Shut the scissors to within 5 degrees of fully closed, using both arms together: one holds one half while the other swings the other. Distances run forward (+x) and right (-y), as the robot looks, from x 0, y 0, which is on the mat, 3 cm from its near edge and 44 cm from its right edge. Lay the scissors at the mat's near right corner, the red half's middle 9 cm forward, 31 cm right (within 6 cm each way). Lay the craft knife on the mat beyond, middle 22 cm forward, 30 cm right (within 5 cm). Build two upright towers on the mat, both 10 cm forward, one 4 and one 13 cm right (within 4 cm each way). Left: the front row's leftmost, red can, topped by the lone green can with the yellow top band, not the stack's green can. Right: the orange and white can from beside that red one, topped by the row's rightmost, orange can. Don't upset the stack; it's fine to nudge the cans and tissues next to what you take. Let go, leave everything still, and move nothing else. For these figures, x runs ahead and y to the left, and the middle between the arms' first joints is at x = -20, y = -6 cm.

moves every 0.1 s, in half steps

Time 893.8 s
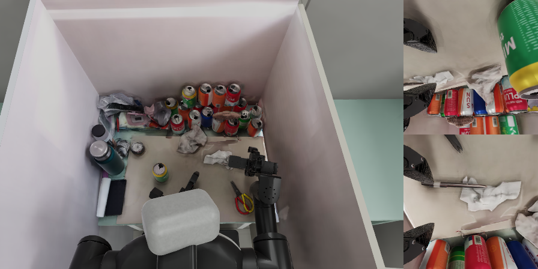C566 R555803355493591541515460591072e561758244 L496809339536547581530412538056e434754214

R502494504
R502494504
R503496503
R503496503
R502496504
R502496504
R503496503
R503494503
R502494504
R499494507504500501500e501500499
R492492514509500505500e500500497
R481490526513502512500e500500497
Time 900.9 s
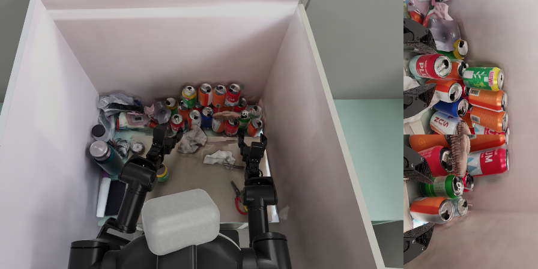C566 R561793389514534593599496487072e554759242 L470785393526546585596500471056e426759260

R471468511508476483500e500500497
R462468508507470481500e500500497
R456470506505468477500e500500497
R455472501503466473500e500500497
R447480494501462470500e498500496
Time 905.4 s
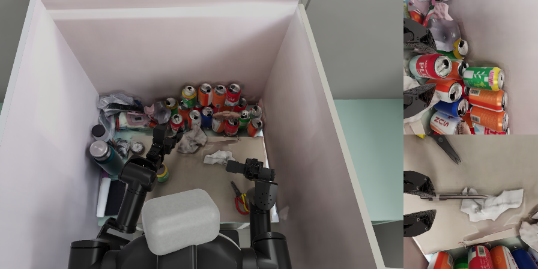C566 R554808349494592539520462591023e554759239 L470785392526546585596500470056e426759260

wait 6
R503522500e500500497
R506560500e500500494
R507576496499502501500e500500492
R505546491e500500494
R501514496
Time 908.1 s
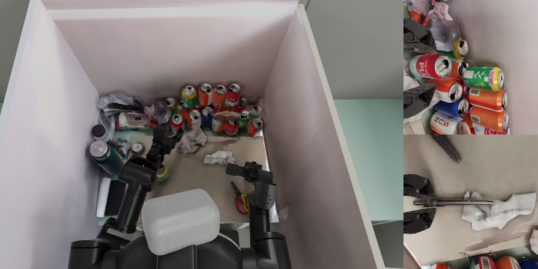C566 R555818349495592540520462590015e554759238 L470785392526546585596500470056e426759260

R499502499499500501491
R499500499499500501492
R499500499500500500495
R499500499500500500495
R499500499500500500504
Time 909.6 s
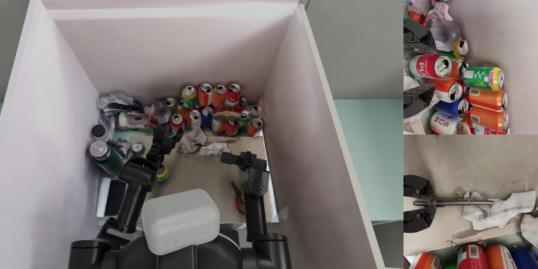C566 R550818361494592539521463590014e553759249 L470785392526546585596500470056e426759260

R502494504
R503494506
R503494506
R502494504
R502494504
R502494504
R503494506
R503494506
R502494504
R502494504
R507482487e502500486
R516460451e503500453
R519454441e504500443
R513472466e503498467
R504488493
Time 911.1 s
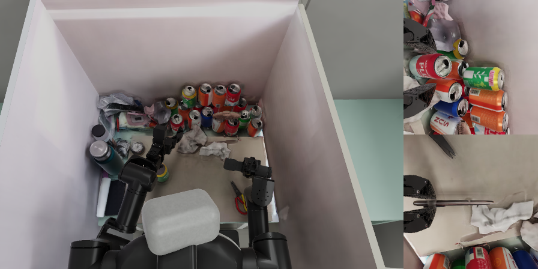C566 R553812352494592539521463590014e554759241 L470785392526546585596500470056e426759260

R501494501
R500496503
R500496503
R502494504
R502494504
R500496503
R500496503
R502494504
R502494504
R500496503
R500496503
R502494504
R504510493e501500490
R509536470e505496466
R512546459e504496457
R508528471e504496476
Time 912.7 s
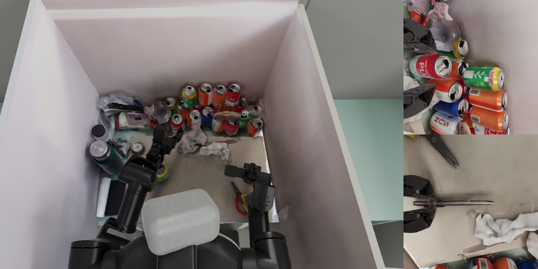C566 R554817347494592540521462590014e554759236 L470785392526546585596500470056e426759260

R505506494
hold
hold
hold
R501498501500500500514
R501498501500500500511
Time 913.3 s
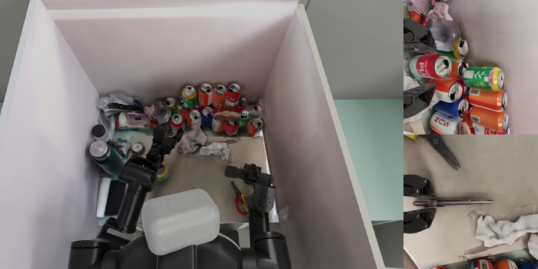C566 R554818347494592540520462590018e554758235 L470785392526546585596500470056e426759260

R501498501500500500508
hold
hold
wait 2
R499468504500500500510
R499434510500500500510
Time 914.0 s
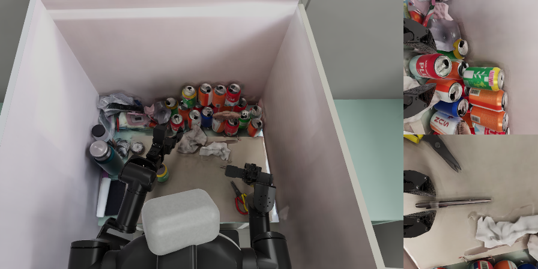C566 R554815346494592538521464591027e555758237 L470785392526546585596500470056e426759260

R500414544504500498540e540498546
R500420564504500498540e549496568
R497450547504498498533
R494480521503498500516
R497498503500500500506
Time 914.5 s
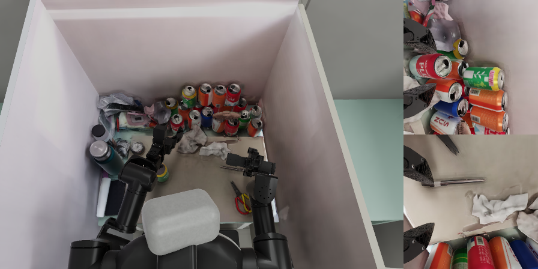C566 R554803354495592539521463591071e561758245 L470785392526546585596500470056e426759260

R497498503
R499496504
R497496503
R497496503
R497498503
R497498503
R499496504
R499496504
R497498503
R497498503
R497496506503500503500e500500500
R490496513506500505500e499500499
R481496523512500508500e499500499
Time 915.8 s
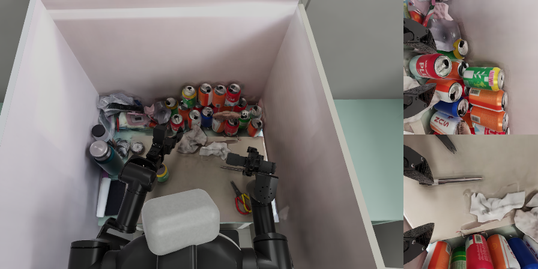C566 R553803356492591541522461590072e561758245 L470785392526546585596500470056e426759260

R473494532515500514500e497500497
R464492538518502519500e496502499
R462486546522504523500e494502497
R458482551525508526500e491502497
R461478554525510529500e491502497
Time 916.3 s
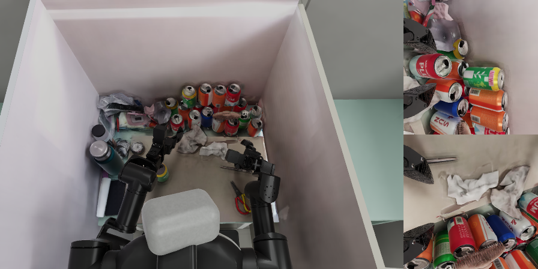C566 R543799367477579557533451580072e560758245 L470785392526546585596500470056e426759260

R462472555526514530500e493502499
R471466557528518535500e494502497
R475464556527520536500e491502497
R489464553525526537500e490502496
R502462551525530537500e490502496
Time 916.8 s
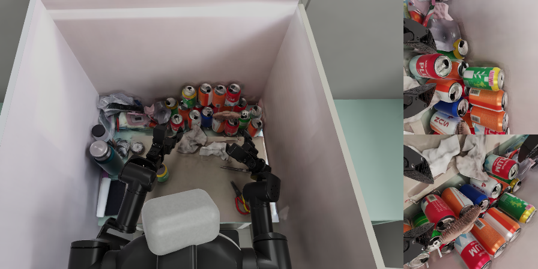C566 R537790381469553579563449559072e558759244 L470785392526546585596500470056e426759260

R513468545521534536500e491502497
R527476539518536536500e491502497
R533482532515538536500e491502497
R545492523509540534500e491502497
R550500517505540532500e490502499
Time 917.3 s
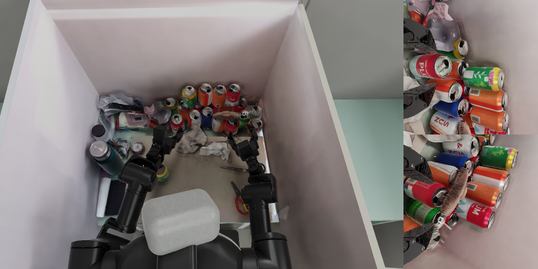C566 R545785390485533593591469526072e556759243 L470785392526546585596500470056e426759260

R551508510504540531500e490502499
R552518503501538528500e491502497
R549526494498536526500e494500497
R546528492495534523500e494500497
R539530488495528520500e493500499
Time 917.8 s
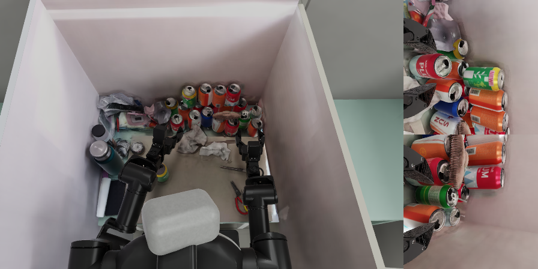C566 R558791390508533594600492495072e555759242 L470785392526546585596500470056e426759260

R534526488496524516500e493500499
R528524488495522511500e496500499
R518518490495516509500e497500500
R508510494497508506500e497500500
Re497500500
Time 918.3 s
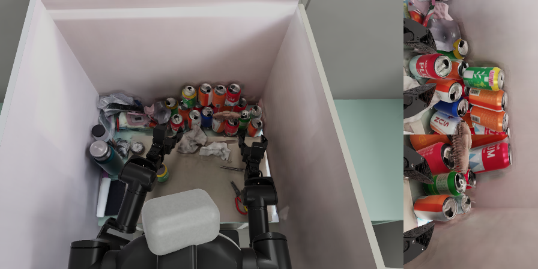C566 R563795387517537591598500482072e554759242 L470785392526546585596500470056e426759260

hold
hold
hold
hold
hold
L502526516500500500522
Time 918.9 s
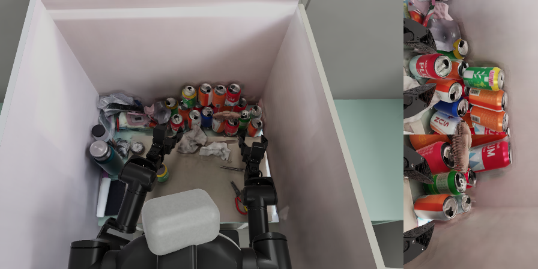C566 R563796387518537591598500481072e554759242 L470786393526546585596500471058e426758261

L505550532500500500522
L507560537497500500518
L511548538497500500507e483486547
L513538542e478482553
L507530542
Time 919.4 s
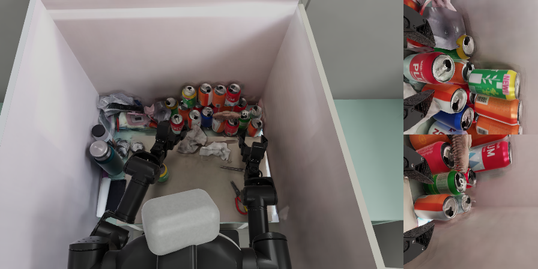C566 R563796387518537591598500481072e554759242 L472798403526547584596500471078e425756269

L512526539
L512512525500500500494
L506504508500500500494e492492514
L503498500500500500488e486496506
L499500501501502501488
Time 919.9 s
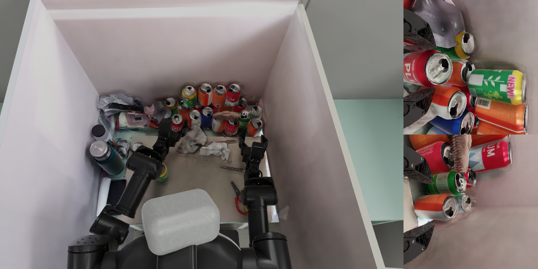C566 R563796387518537591598500481072e554759242 L473800406526547584596500471070e425754274

L501498501500500500488
L501500501500500500488
L501500501500500500488
L503500500500500500494
L503500500500500500494
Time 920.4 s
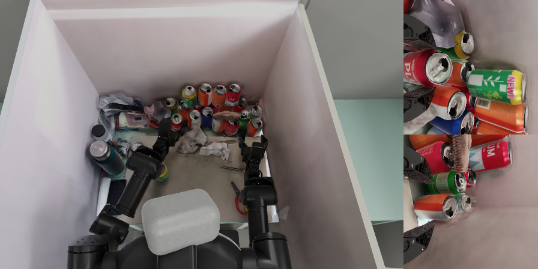C566 R563796387518537591598500481072e554759242 L473800407526547584596500471063e424754274

L503452491500500500494
L502404483500500500504
L501368487
L500370489e468488517
L500420494e472490515
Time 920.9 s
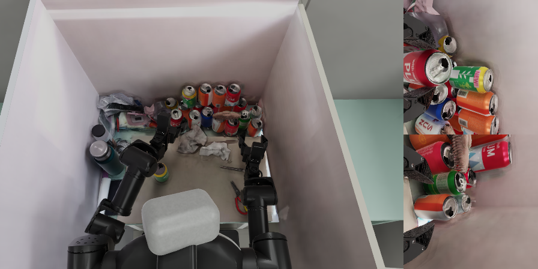C566 R563796387518537591598500481072e554759242 L474778403526548584596500471063e421753275

L497464503
hold
hold
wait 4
L503502497501502499500e500502494
L507506487501504496500e499508483
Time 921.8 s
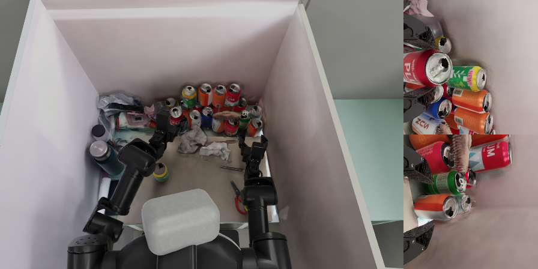C566 R563795387518537591598500481072e554759242 L474777402527547584595500470063e420753274

L513510474503508494500e502514466
L517512461505512491500e504520449
L524516446505516489500e506524432
L523520431505518489500e508524419
L522520419505520489500e507522408
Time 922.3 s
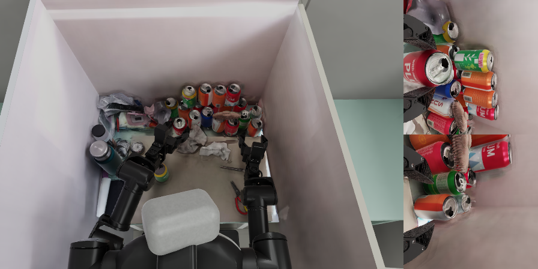C566 R563795387518537591598500481072e554759242 L480780389542540581590495456063e421758259

L518520405507522490500e507518397
L514520392507524493500e508512389
L509520382504526498500e509504385
L505520375503526503500e509494385
L502518370503528506500e508486387
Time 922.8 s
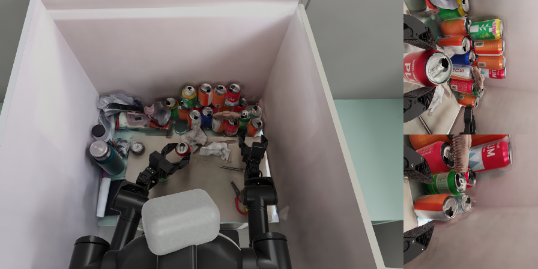C566 R563795387518537591598500481072e554759242 L484785360562536570576496435063e422759233

L499524364499528507500e507478391
L495524369497526509500e507472399
L492522377496526510500e507470411
L490520389495524511500e508470425
L489516407495518511500e505472439
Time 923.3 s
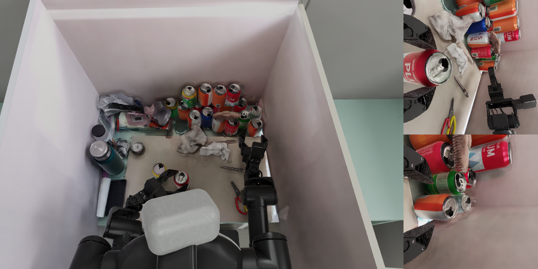C566 R563795387518537591598500481072e554759242 L483790329573544553558500419063e424753211

L492512429495514509500e504478455
L496506458496508504500e502486474
L497500486e501494490
hold
hold
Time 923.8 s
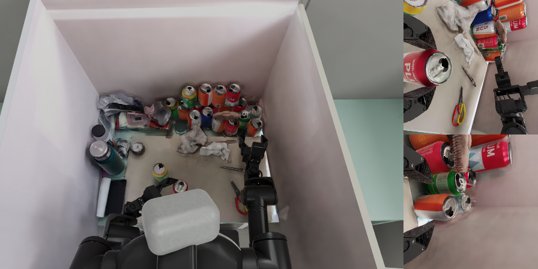C566 R563795387518537591598500481072e554759242 L482792322574547548554500416063e424750206

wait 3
L500516500e500500500
L500544500e502502504
L499556499e502504504
L497536500e502502504
L499510501
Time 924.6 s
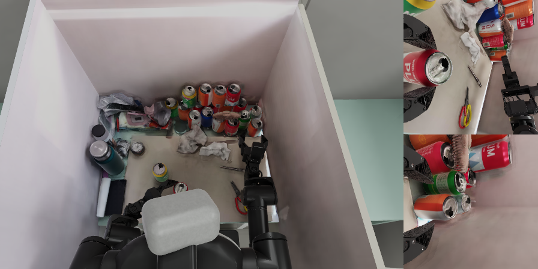C566 R563795387518537591598500481072e554759242 L482799322574547548554500416063e424750206

hold
hold
hold
L501500501501500499516
L501500501501500499516
L499504501500500500513
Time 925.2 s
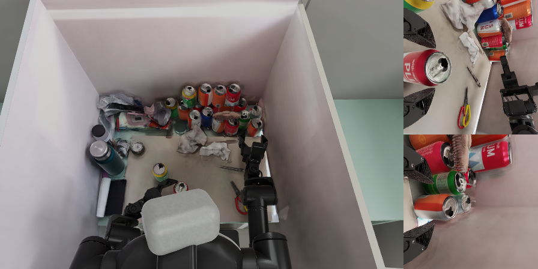C566 R563795387518537591598500481072e554759242 L483799322574547548554500416075e424750206

L497502500499500501506
hold
hold
hold
hold
L500472500
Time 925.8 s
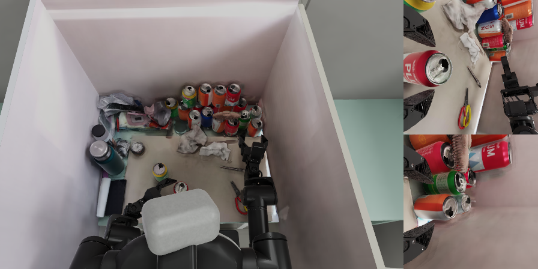C566 R563795387518537591598500481072e554759242 L482798322574547548554500416078e424750206

L500442500
L504422501501500499494e465496500
L503422500501500499494e451496506
L503452497503502500495
L504480501
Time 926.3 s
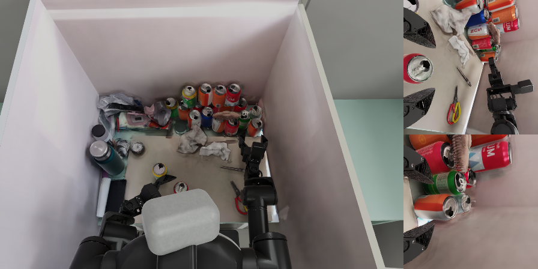C566 R563795387518537591598500481072e554759242 L482784322574547548554500416073e419750207

hold
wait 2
L503500506e500502503
L506502522500494497500e502508516
L511504546500488494500e505516530
L516508567500484492500e507524548
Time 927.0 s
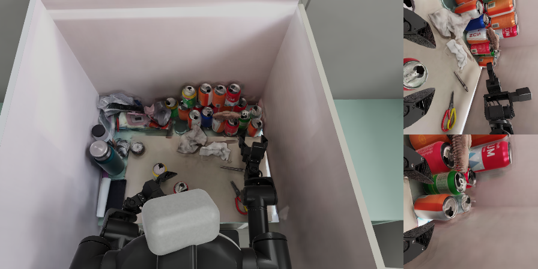C566 R563795387518537591598500481072e554759242 L483785329572545553559499419073e419752212

L520506587500480489500e509528563
L523510601498478487500e512530577
L526512612495478487500e513530592
L527514617493476490500e513526603
L529514621491476495500e515520610
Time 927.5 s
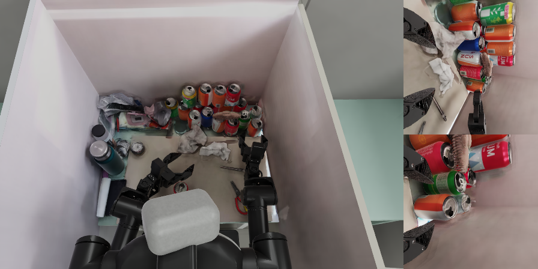C566 R563795387518537591598500481072e554759242 L489788355564540566575489435073e422759232

L530514619491476497500e516512617
L527514617490478502500e515502621
L524514605487480505500e515494621
L519510600488480510500e516484620
L511506590488482513500e515476616
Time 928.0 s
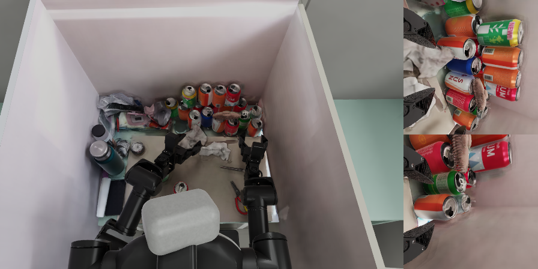C566 R563795387518537591598500481072e554759242 L493792382547550573587486453073e425758261

L507500580488484516500e514468607
L496496571491486519500e513464597
L493490560492488520500e511462585
L490488548493490519500e509464572
L490486540495492514500e509468558
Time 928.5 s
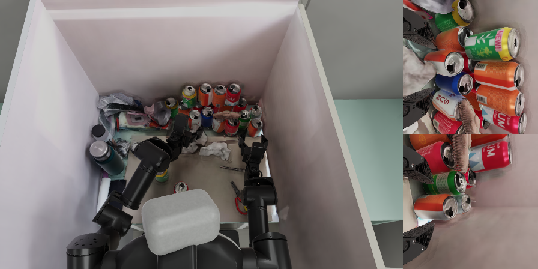C566 R563795387518537591598500481072e554759242 L491791397529562573594496465073e428750282

L491488527498494511500e507474539
L493494516497496509500e505484524
L499498504e503494511
hold
hold
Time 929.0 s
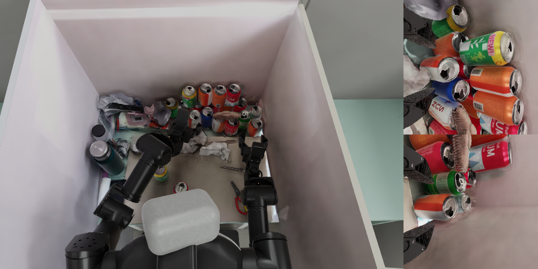C566 R563795387518537591598500481072e554759242 L490790400525564573595500468073e429746287

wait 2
L509518520
L517536541
L515538539
L512532531e501472534
L511526529e498472534
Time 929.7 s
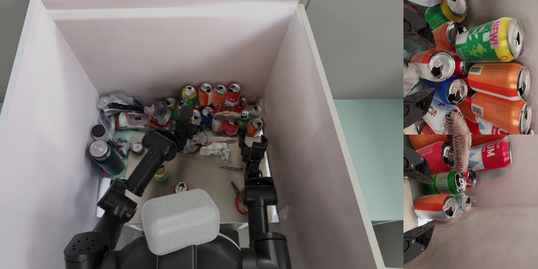C566 R563795387518537591598500481072e554759242 L494797408525564572595499468073e432742293

L501526531
L501516517501500501494
L504506504500502500494
L501500501500502500488
L499500501500500500488
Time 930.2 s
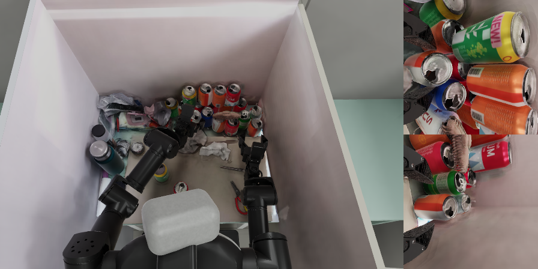C566 R563795387518537591598500481072e554759242 L494800411525564572594500467065e433739296

L500500500500500500488
L500500500500500500488
L499500499500500500494
L499502499500500500494
L481478491500500500494
